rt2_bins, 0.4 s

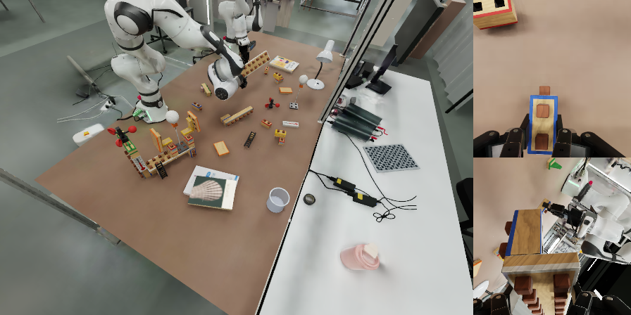R 416 -136 240, -14 98 -17, -63 5 77, 64. L 259 279 57, 26 0 -97, 2 -100 0, 32. Camera 865 -1173 860, -23 55 -80, 89 46 6

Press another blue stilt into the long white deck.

0 127 128 128 128 128 128 188 128 128 128 128 128 128 255
